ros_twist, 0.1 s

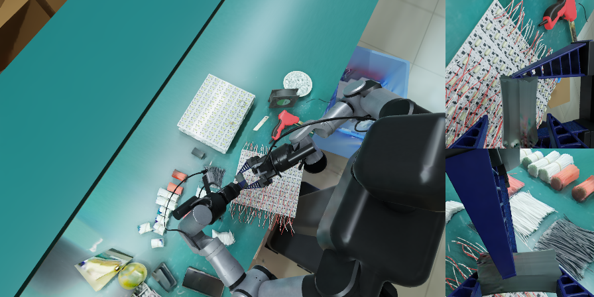R 319 52 126, 49 72 -50, 83 -56 0, 59. L 323 69 134, -19 -76 -62, -36 -53 76, 54. Camera 314 228 1143, 13 -24 -96, -87 -49 0

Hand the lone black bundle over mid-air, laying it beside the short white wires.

right_twist: {linear: {x: 0.000, y: 0.000, z: 0.000}, angular: {x: 0.00, y: 0.00, z: 0.00}}
right_gripper: {position: 0.018}
left_twist: {linear: {x: -0.005, y: -0.023, z: -0.018}, angular: {x: 0.00, y: 0.00, z: 0.00}}
left_gripper: {position: 0.054}
